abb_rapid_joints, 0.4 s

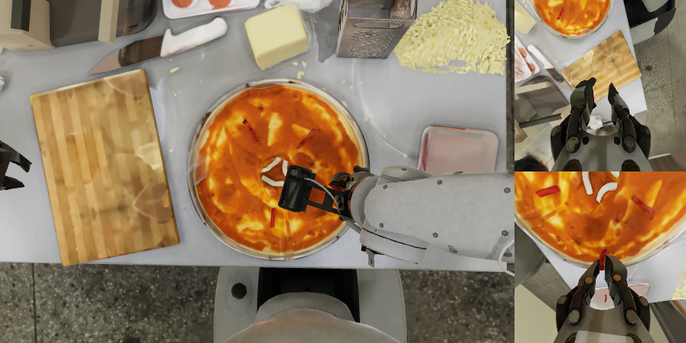R joints 41 -71 -49 -127 20 13 32, 265 -54 70, 6 20 -98, 96 -27 0, 9. L joints 97 59 -65 -93 83 -37 76, 300 409 282, -15 -41 -90, -94 34 0, 20. Camera 302 11 833, -1 11 -99, 0 -99 -11
T_ROB_R: MoveAbsJ [41.4,-70.9,-49.0,-127.4,20.1,13.4,32.1], vmax, fine, tool0;
T_ROB_R: g_MoveTo 8.9;
T_ROB_L: MoveAbsJ [97.4,59.4,-64.9,-93.3,82.8,-37.3,76.1], vmax, fine, tool0;
T_ROB_L: g_MoveTo 20.5;

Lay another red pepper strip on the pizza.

T_ROB_R: MoveAbsJ [35.0,-76.1,-45.3,-122.8,22.7,19.0,32.0], vmax, fine, tool0;
T_ROB_R: g_MoveTo 0.0;
T_ROB_L: g_MoveTo 20.9;
